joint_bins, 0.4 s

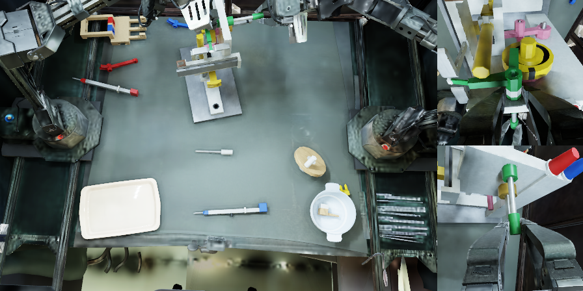R joints -39 -15 20 -148 -38 100, 212 -80 290, 19 77 -60, 84 18 50, 12. L joints 25 10 -24 -3 87 -169, 189 33 293, 8 -27 -96, 97 23 1, 18. Camera -303 -5 972, 27 2 -96, 4 -100 -1

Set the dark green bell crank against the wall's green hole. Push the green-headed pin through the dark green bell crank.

131 130 126 125 129 133 0 128 128 128 128 128 128 0
